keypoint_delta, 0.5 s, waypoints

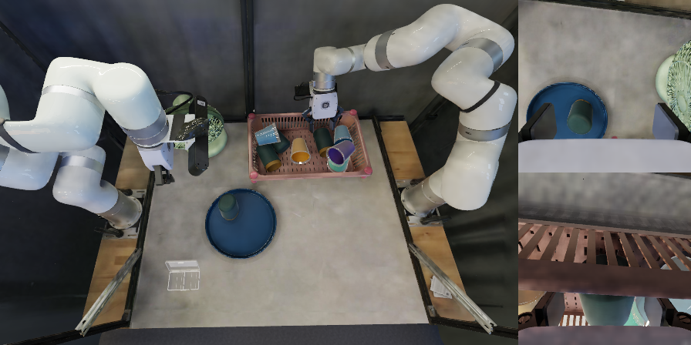R 248 826 587, 7 85 -52, 99 1 16, 77. L -235 555 292, -11 99 7, -11 -8 99, 89. Camera 883, -1 90 43, 100 1 0

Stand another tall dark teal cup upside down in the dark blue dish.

R504531481506500498497499497
